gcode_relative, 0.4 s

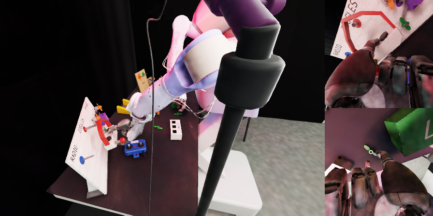R 245 -9 52, 17 4 -98, 27 -96 1, 34, tips -53 -67 200, -49 -109 200, -28 -75 101, -8 -76 93, 11 -84 84. L 531 380 130, 95 2 -30, -29 -8 -95, 40, tips -50 71 196, -50 122 196, -28 79 96, -7 80 91, 13 87 82. Camera 236 816 597, 12 -82 -55, -99 -15 0

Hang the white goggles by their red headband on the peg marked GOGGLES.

T1 G91 G1 X-1.8 Y1.5 Z-6.2 A0.0 B0.0 C0.0 S36.3
T2 G91 G1 X5.9 Y0.0 Z1.5 A-1.5 B-1.3 C2.6 S31.7
